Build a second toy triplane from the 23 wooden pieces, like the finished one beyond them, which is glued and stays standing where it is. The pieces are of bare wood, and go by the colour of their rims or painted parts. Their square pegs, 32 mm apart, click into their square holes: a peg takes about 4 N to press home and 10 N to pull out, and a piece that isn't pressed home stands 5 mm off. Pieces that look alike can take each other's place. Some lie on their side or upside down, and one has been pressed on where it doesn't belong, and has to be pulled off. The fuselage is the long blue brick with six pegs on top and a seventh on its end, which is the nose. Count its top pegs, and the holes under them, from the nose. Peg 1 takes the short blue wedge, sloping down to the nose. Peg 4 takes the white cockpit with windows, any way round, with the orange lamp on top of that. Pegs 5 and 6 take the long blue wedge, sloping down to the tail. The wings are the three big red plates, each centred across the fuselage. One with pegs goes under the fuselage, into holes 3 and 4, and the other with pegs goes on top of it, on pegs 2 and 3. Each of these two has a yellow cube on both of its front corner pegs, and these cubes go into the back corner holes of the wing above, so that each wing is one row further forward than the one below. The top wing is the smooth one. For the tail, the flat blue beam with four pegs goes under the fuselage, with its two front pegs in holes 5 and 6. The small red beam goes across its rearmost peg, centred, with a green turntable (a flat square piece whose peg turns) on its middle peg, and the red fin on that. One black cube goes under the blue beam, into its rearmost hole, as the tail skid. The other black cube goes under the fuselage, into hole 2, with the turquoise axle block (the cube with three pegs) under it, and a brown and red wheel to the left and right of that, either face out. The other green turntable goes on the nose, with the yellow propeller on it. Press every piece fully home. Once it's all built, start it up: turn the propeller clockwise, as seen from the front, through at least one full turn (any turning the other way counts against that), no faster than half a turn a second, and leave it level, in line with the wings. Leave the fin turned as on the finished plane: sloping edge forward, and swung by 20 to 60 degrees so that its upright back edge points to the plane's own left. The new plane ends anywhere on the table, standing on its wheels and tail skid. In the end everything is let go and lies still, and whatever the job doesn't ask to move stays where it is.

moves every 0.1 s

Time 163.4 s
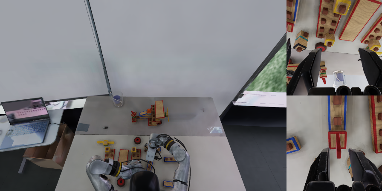C550 R512754338496599488404500527023e546696315 L485735316489591540402496481048e450671298

L550530500498529496500
R498499499 L543542501499525497500
R498499500 L536547502500521497500
L532549505501518497500
L531550506501518497500
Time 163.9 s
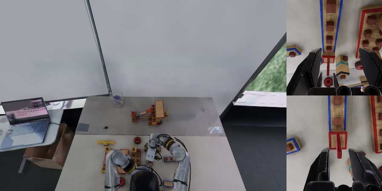C550 R512754338496599487404499527023e545695315 L501753315505593536401499517048e466681309

L519531508502511498500
L507511508503504499500
L500499506
L499499503
L499499502e496502501
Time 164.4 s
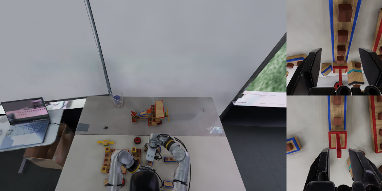C550 R512753338496599488404499527023e545695315 L506761316510592537404500527048e471687311

L500499502
hold
hold
hold
hold
R500509499 L501507504
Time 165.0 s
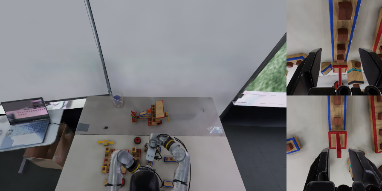C550 R512754338495599488404499527023e545695315 L506761316511592537403500526048e471687312

R499516498500499499500 L501513507
R500519498 L500516508500499500500
R503515499 L500514507
R504510501 L500512506
R503508500 L500510505
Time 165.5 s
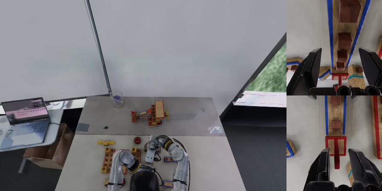C550 R511758337496599488404499526023e544697315 L507767319510592538403501525048e472691313

R503507499 L500510503
R503506499 L500509503
R503505499 L500509503
R503504499 L499509503
R502504499 L499506501
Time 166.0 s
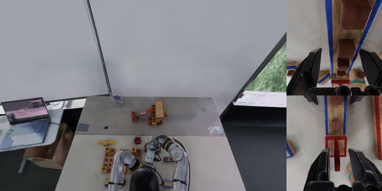C550 R511759337496599488404499527023e544698315 L507770321510592538403501525048e473694313

R502504499 L499503501
R503504499500500499477 L499502499499500501460
R502502500500500500477 L499502499499500501460
R501501500500500500490 L499502499499500501465
R501501500500500500495 L499502498499500500469
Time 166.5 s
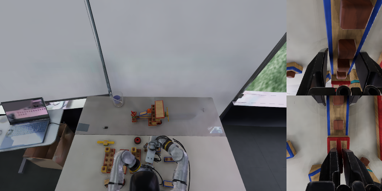C550 R511760337496599488404500526005e544698315 L507770321510592538403500525031e473694313

R501501500500500500495 L499502498499500500469
R500501500500500500495 L499502498499500500469
L499502498
L499501499
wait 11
L498503496498500501490
L496505494496501502490
L495507493495501503490
L494508491494501504490
L493510490493500504490
L492511488492500504490
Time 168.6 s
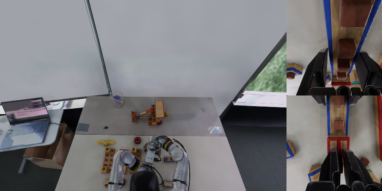C550 R511760337496599488403499526005e544698315 L507770321510593536403500525031e473694313

L492510488493501504490
L493510488494501503490
L493510488495501503490
L493510488495501503490
L493510488495501503490
L493510489495501503490
L493509489495501503490
L493510489495501503490
L493510488495501503490
L493510488495501503490
L493509489495501503490
L493510489495501503490
L493510488495501503490
L493510489495501503490
R500498500 L493509489495501503490
R500496500 L493510489495501503490
R500494499 L493510488495501503490
R500493499 L493510489495501503490
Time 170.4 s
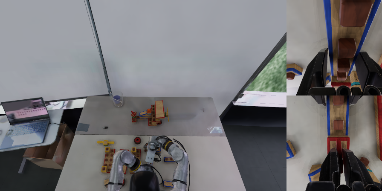C550 R511760337496599488404499527005e544698315 L507770321509593535403500525031e472694313

R499491499502500502495 L493510489495501503490
R499490499503499503495 L493510488495501503490
R499489499501498502495 L493510489495501504490
R497488500500498500495 L492509489495500504490
R496487500500498497495 L492509490495500504490
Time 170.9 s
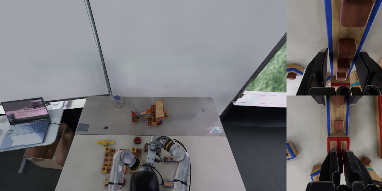C550 R512760337495599489404499528005e546697315 L508770321510593535403501526032e473694313

R495487499501498496495 L492510489495500504490
R495486499503498496495 L492510489495500504490
R496491499505500497495 L491509489495500504490
R497492498506499499495 L491509490495500504490
R499493499507499500495 L492510489495500504490
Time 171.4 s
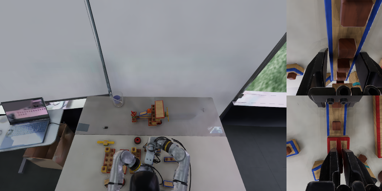C550 R511756336500600494404502527005e545694314 L508770321510593534403501526032e473694313

R499493499506499502495 L492510489495500504490
R499493499505499503495 L491509489495500504490
R498494498501498503495 L491509490495500504490
R498494498499497503495 L492510489495500504490
R497493498498497501495 L492510489495500504490
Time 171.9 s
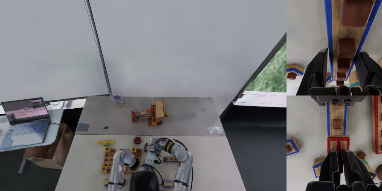C550 R512755336497600498404497527005e548692313 L508770321510593534403501526032e473694313

R496493499498499500495 L491509489495500504490
R496492499499500497495 L491509489495500504490
R495491499500500496495 L492510489495500504490
R496491499503500496495 L492510489495500504490
R496492498505500497495 L492509489495500504490
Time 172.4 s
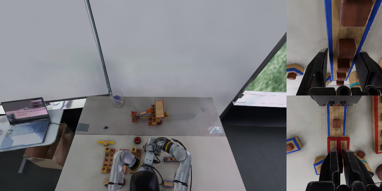C550 R511754336502600499404502528006e546691314 L508770321510593534403501526032e473694313

R497494497504499498495 L491509490495500504490
R497496496 L491509489495500504490
R495498495499497501495 L492510489495500504490
R494499495499497501495 L492510489495500504490
R494499495499496501495 L492509490495500504490
R494499495499496501495 L491509490495500504490
R494499494499496501495 L491510489495500504490
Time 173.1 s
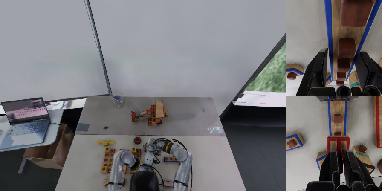C550 R512753337503600503405502530006e547690313 L508770321510593534403501526031e473694313

R495499495499497501495 L492510489495500504490
R495499494498497500495 L492510489495500504490
R495499494498496500495 L491509489495500504490
R495499495498497500495 L491509490495500504490
R495499495499497501495 L492510489495500504490
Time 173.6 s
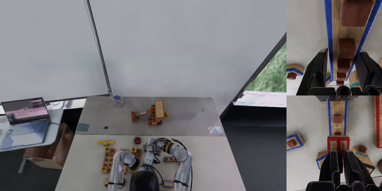C550 R512753337503600503405503530006e547690313 L508770321510593534403501526031e473694313

R495499495499497501495 L492510489495500504490
R495499494498497501495 L491510489495500504490
R495499494498497500495 L491509490495500504490
R495499494498496500495 L492509489495500504490
R496498496499497501495 L493508492497500503490
R497498497499498501495 L494506494498500502490
R497498497499499500495 L496504496500499501490
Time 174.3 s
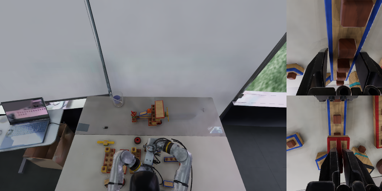C550 R512753337503600502404502529006e547690313 L508770321510593535403501526032e473694313

R499497498 L497503498501499501490
R500497499500500500495 L498501500502499500490
R500497500 L497501500
R500497500 L497502500
R500497500 L497502499
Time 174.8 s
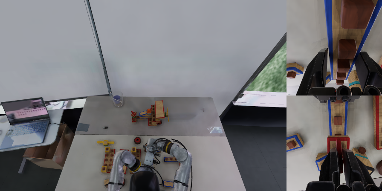C550 R512753336503600502404502529006e547690313 L508770321511592537403501525031e473694313

R500497500 L496502499
R500497500 L496502499
R499496500 L497502499
R499497500 L497502499
R499497500 L497502499
R499498500 L497502499
L497502499
L497502499
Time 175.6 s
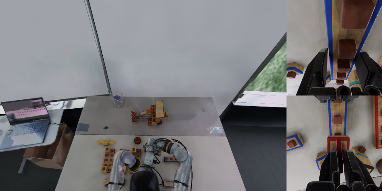C550 R512752336503600502404502529006e547689313 L508770321511592537403501525031e473694313

L497502499
L497502499
L497502499
L497502499500500501514
L497502499500500501513
L497502499501500502510
L500498502
L501498502
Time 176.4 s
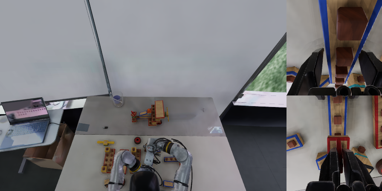C550 R512752336503600502404502529006e547689313 L507772320509593536403500525043e473694313

L501498502
L499487498
L498476493500500499500
R506489499500505501495 L498469487
R513479499499509501495 L497469484
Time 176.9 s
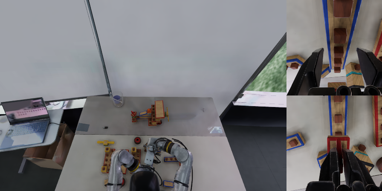C550 R512751337503600502405502530006e547689313 L506764319510592538403500525043e471689312

R529484496498520503495 L497469483
R540494494497529504495 L497469484
R547501493497535504495 L493469482497501499500
R547504493496535504495 L488468481496501498500
R531504495497523503495 L490480486497501499500
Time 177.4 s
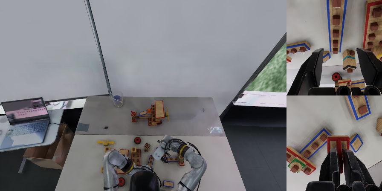C550 R531746337497600500429497570006e561686304 L503748314512592537403503525043e463679308

R513505496498510501495 L495493489
R502505496 L499501494
R502505497 L500500498
R501504498
R502504498
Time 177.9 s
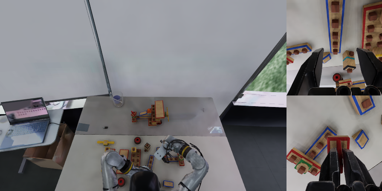C550 R532746336496600500432498573006e563686303 L502748311513593536404503526043e462677307

R501503499
R501502499
hold
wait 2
R518500499499512502495
R536501497499525503495
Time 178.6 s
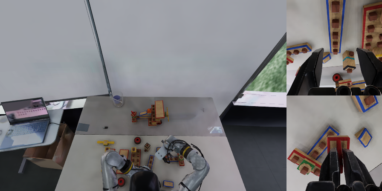C550 R536747336495600499438498579006e565686301 L502748311512593535403503526043e462677307

R548501496498535505495
R547501495497535505495
R547502496497535505495
R549502497497535505495
R535511498498525503495
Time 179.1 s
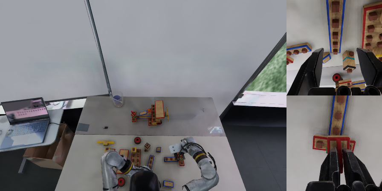C550 R558748335489599500487498599006e572688292 L502748311512593535403503526043e462677307

R522519499499516502495
R509515500500507501495
R503506501500503501495
hold
hold
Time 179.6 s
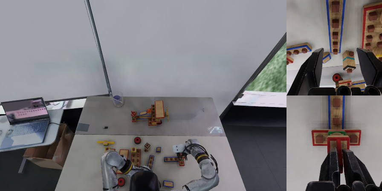C550 R562752335488599501498499600006e573690292 L502748311512593535403503526043e462677307

hold
hold
R498501499
R498501498
R498501498
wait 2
